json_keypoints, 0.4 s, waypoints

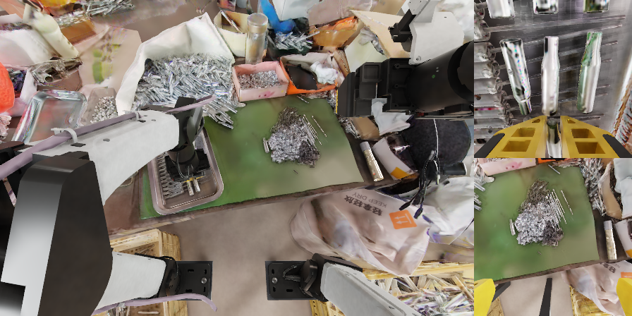R 271 -221 305, 48 -3 -88, -2 -100 2, 94. L 256 128 25, -2 1 -100, 30 -95 -2, 9. Camera 56 7 550, 44 0 -90, 0 -100 0
{"right": {"points": [214.2, -218.2, 410.9, 272.8, -164.4, 304.5, 270.0, -278.4, 306.5]}, "left": {"points": [258.2, 127.0, 145.2, 260.1, 114.4, 25.0, 251.4, 142.3, 25.5]}}

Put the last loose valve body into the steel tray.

{"right": {"points": [214.2, -218.2, 411.1, 273.0, -164.4, 304.8, 270.1, -278.4, 306.7]}, "left": {"points": [265.9, 115.4, 187.9, 270.9, 95.0, 67.7, 257.9, 137.2, 68.2]}}
